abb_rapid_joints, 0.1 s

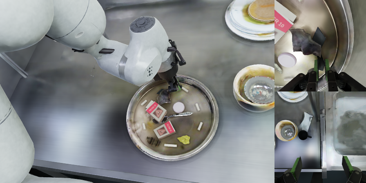R joints -3 -62 -7 -161 -3 125 -7, 346 -353 384, 44 1 -90, 3 -100 0, 88. L joints 7 24 -18 -139 17 170 -129, 496 166 12, 11 -8 -99, 97 24 9, 16. Camera 4 1 721, 51 35 -78, 20 -94 -28
T_ROB_R: MoveAbsJ [-2.7,-62.0,-7.1,-161.1,-3.2,124.7,-7.0], vmax, fine, tool0;
T_ROB_R: g_MoveTo 87.6;
T_ROB_L: MoveAbsJ [6.7,24.3,-18.0,-139.3,17.0,169.7,-128.8], vmax, fine, tool0;
T_ROB_L: g_MoveTo 16.1;

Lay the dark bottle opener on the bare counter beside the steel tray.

T_ROB_L: MoveAbsJ [28.0,25.4,-38.0,-142.5,8.4,174.4,-116.3], vmax, fine, tool0;
T_ROB_L: g_MoveTo 0.0;
